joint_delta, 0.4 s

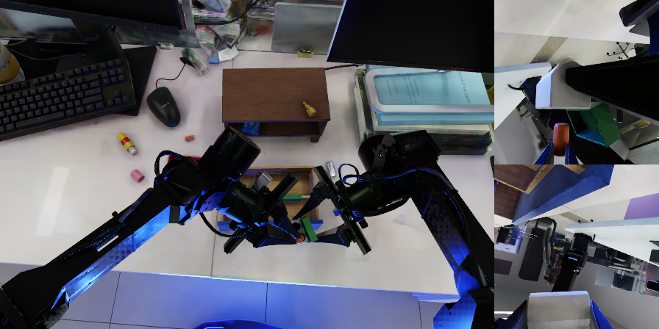R joints 13 114 93 -91 -57 45, 285 -97 134, -39 78 -50, -79 -56 -26, 43. L joints -38 109 91 -45 54 -81, 259 -74 172, -30 -80 -51, 61 -58 54, 9. Camera 145 -5 769, 37 3 -93, 7 -100 0

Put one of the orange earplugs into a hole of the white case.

R500500500500500500457 L500513500505491506491
